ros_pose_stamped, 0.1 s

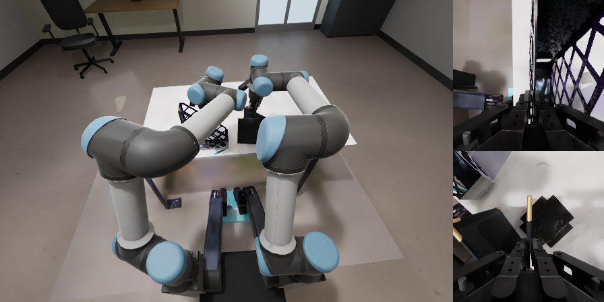R 695 -132 216, 0 0 -100, 73 -68 0, 6. L 631 158 221, -1 34 -94, 100 0 -1, 5. Camera -116 44 914, 62 -1 -78, -6 -100 -3
right_pose: {position: {x: 0.6948, y: -0.1320, z: 0.2158}, orientation: {x: -0.917, y: -0.399, z: -0.002, w: 0.000}}
right_gripper: {position: 0.0062}
left_pose: {position: {x: 0.6308, y: 0.1584, z: 0.2209}, orientation: {x: -0.697, y: -0.696, z: -0.119, w: 0.125}}
left_gripper: {position: 0.0046}

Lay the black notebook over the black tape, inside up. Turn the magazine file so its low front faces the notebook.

right_pose: {position: {x: 0.6947, y: -0.1321, z: 0.2159}, orientation: {x: -0.917, y: -0.399, z: -0.003, w: 0.000}}
right_gripper: {position: 0.0000}
left_pose: {position: {x: 0.6312, y: 0.1559, z: 0.2266}, orientation: {x: -0.697, y: -0.696, z: -0.119, w: 0.125}}
left_gripper: {position: 0.0458}
